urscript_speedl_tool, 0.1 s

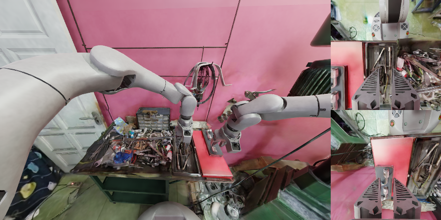R 335 510 412, 8 94 33, -99 5 10, 45. L 107 519 406, 0 100 0, -100 0 4, 45. Base. Camera 649, 0 50 86, 100 0 0

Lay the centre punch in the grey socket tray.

halt
